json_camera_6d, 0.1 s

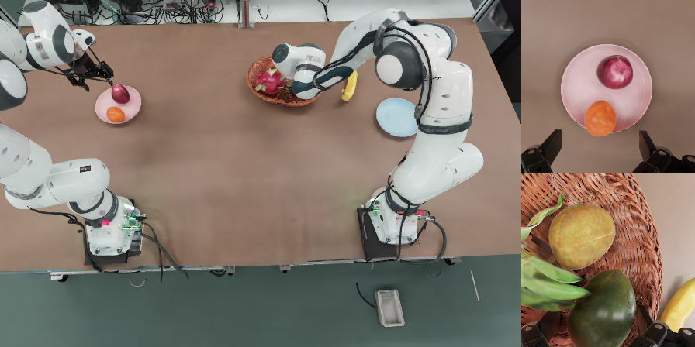R 224 -381 1335, 45 10 89, 77 -54 -33, 85. L -627 -338 1167, 4 40 92, 95 -29 9, 85. Camera 1137, 1 -37 -93
{"right": {"position": [0.224, -0.381, 1.335], "rotation": [-0.448, -0.835, 0.321, 0.771, -0.542, -0.334], "gripper": 0.085}, "left": {"position": [-0.627, -0.338, 1.167], "rotation": [-0.301, -0.870, 0.390, 0.953, -0.291, 0.086], "gripper": 0.085}}

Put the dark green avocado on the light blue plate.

{"right": {"position": [0.224, -0.381, 1.334], "rotation": [-0.448, -0.834, 0.324, 0.766, -0.544, -0.342], "gripper": 0.045}, "left": {"position": [-0.627, -0.338, 1.167], "rotation": [-0.301, -0.871, 0.389, 0.953, -0.291, 0.086], "gripper": 0.085}}
